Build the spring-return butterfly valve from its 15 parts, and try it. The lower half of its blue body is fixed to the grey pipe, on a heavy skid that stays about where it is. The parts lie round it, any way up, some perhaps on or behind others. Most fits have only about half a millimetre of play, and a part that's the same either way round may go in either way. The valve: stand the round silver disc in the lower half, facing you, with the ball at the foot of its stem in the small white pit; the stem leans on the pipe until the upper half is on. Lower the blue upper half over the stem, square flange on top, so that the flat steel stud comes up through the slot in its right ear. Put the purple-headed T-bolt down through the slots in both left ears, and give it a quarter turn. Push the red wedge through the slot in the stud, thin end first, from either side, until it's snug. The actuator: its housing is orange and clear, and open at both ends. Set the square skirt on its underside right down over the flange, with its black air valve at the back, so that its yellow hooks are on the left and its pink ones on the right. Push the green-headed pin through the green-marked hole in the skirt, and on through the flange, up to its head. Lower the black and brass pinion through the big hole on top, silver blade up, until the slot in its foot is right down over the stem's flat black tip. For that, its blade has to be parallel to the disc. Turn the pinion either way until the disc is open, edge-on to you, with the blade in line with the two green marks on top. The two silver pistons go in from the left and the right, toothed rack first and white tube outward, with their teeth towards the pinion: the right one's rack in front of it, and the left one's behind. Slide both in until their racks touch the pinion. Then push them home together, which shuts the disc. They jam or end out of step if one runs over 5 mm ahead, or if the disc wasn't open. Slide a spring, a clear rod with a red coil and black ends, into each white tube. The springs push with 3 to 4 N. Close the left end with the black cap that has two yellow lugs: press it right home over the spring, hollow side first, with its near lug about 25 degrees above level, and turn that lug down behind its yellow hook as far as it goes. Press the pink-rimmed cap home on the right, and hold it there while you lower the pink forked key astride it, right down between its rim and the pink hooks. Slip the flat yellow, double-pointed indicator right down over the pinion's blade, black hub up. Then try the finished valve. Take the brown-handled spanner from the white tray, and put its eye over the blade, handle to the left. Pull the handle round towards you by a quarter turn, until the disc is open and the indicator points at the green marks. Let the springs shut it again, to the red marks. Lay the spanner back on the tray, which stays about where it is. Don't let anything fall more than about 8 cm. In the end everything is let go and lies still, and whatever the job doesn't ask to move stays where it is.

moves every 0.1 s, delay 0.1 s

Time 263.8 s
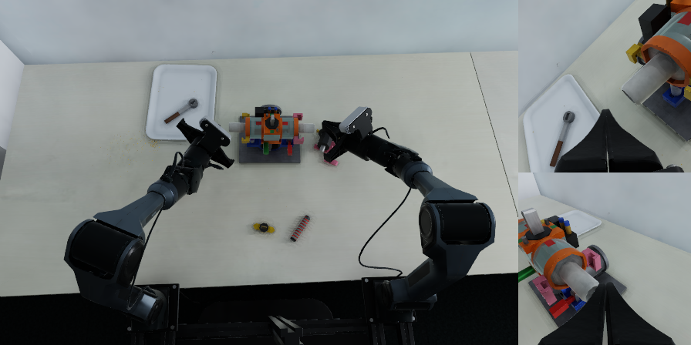C570 R544708361434537565572509568000 L477713361528550582575543449000

R492520506493509511500 L509504502
R484511504497504506500 L504504500
R485504502 L500504500
R491502501 L499505500
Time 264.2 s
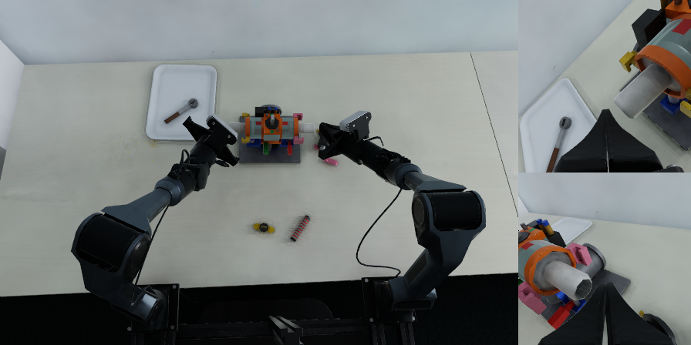C570 R543714362437535569577525559000 L480714362528550582574543449000

R497503501 L499505500
R499504501 L499504500
R498504501 L499503500
R498504501 L500502500
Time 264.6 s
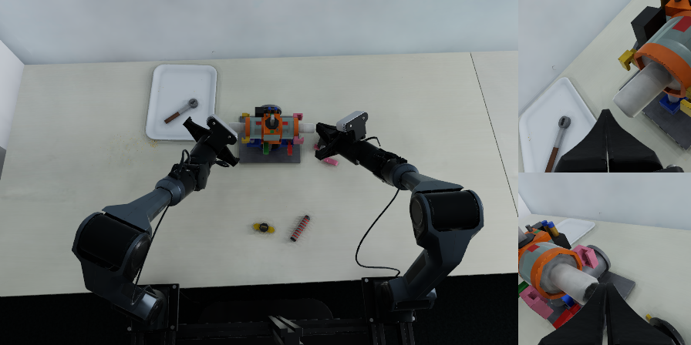C570 R541714362436534569577525559000 L480714362528551582574543448000

R498503501
R499502501
hold
hold
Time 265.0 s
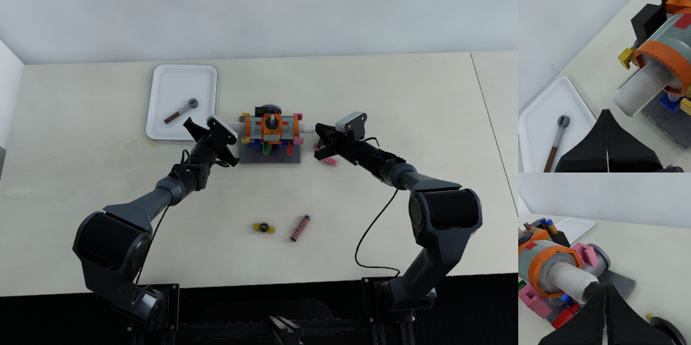C570 R541715362436535569577525559000 L480715362527551582574543448000

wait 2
R498499502 L502499500502500500500
R497499503500501500500 L504499500503499500500
R495498503 L506500499
R495499502 L505502498
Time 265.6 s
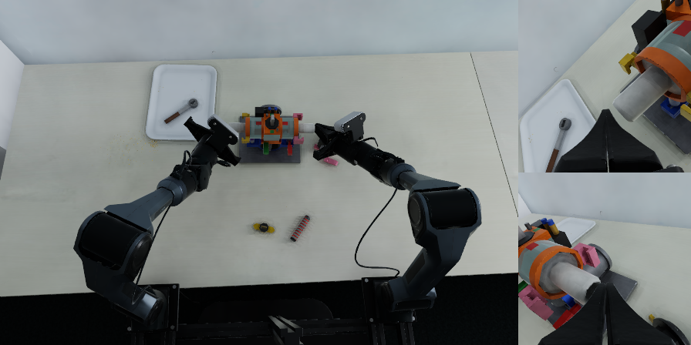C570 R540715362436535569577525558000 L481714363527549583575544450000

R494499501 L505503498
R493498501 L506502498
R492498500501499499500 L509502497500502501500
R490497500 L511501497
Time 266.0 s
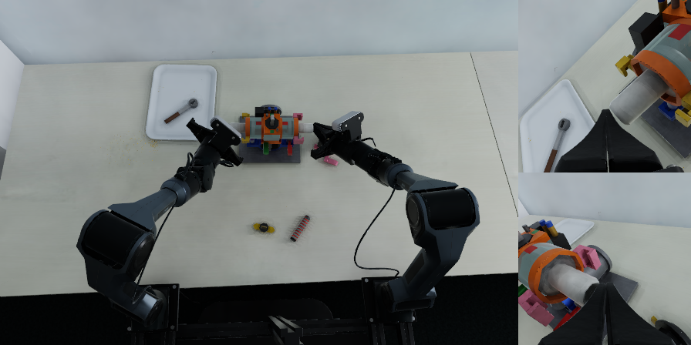C570 R539715363437535570578526557000 L482714362526548584575544451000

R491496500 L509500498
R491496500 L509500498
R493497500 L508500499
R492497500 L509499499
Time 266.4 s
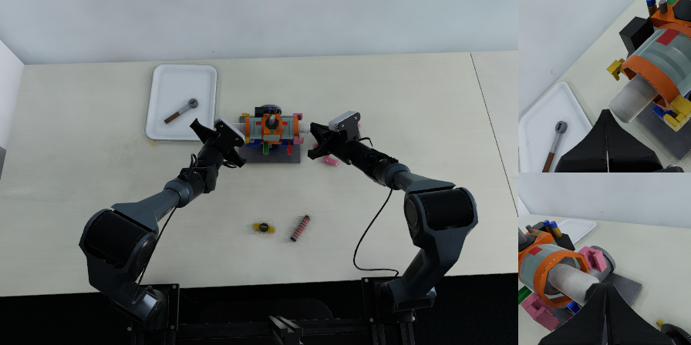C570 R537715362437535569578525558000 L484715362527548583574545450000

R492497500 L509499499
R492497500 L509499499
R492497501 L509500499
R492497501 L508499499
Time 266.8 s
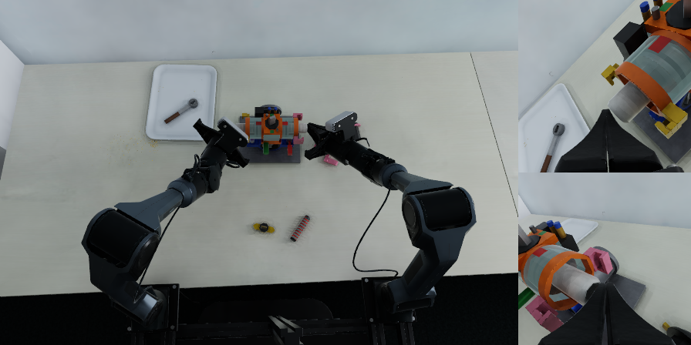C570 R535715362437535569578525558000 L486715362527548583574545450000

R492497501 L508499499
R494498500 L507499500
R495498500 L506499500
R493497500 L507499500
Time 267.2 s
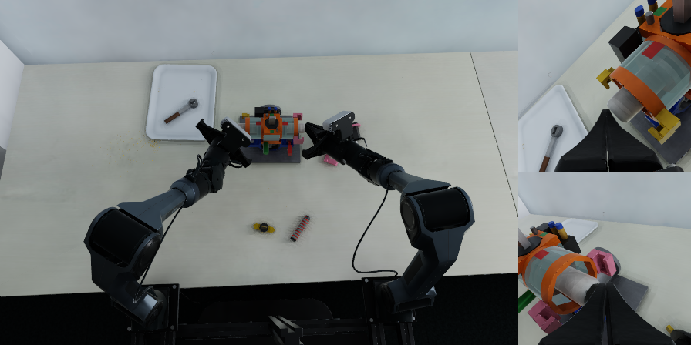C570 R534715363437535570578525557000 L487715362526548583574545450000

R492497500 L508499499
R492497500501498501500 L509499499
R491497499 L509499498
R491497499501497500500 L509499498
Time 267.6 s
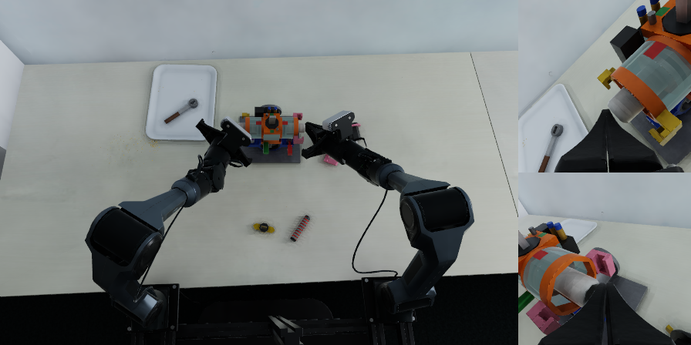C570 R534715363438535570579525556000 L487715362525548584575544451000

R491496498501497500500 L509499498
R491496498501497500500 L509499498
R491496498501497501500 L509499498
R492497498501497501500 L509499498
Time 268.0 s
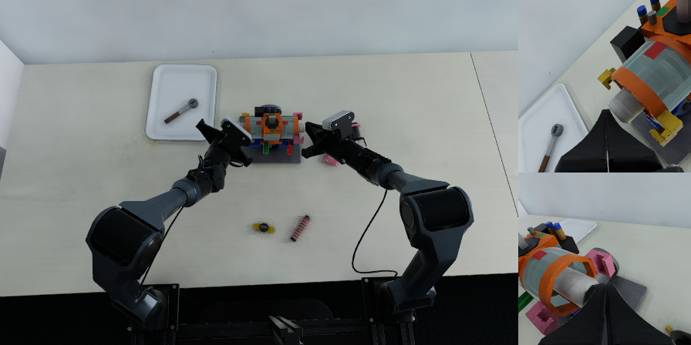C570 R534715363438536570579525556000 L487715362525548584575544452000

R492497498 L508499498
R492496498 L508499498
R492496498 L509499497
R501498499501499500500 L500499499499501500500
R508499500500500500500 L492499500
R513500500 L488499501500500499500
R516500500499501500500 L484500502
R516501501 L482500501500497499500
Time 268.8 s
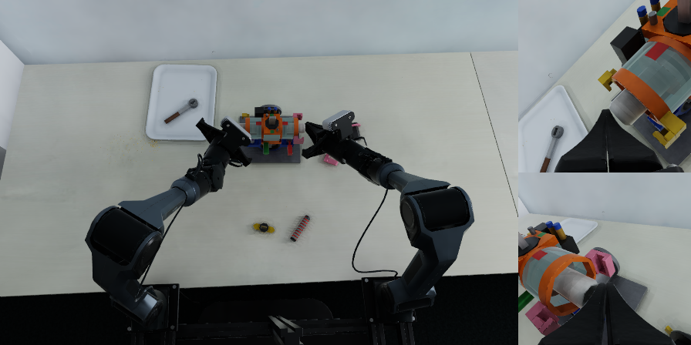C570 R534715363437536569578524558000 L487715363527548584574545450000

R517501501 L481500500499497500500
R517501501 L481499500
R517501500 L480498501
R517501499 L481500500
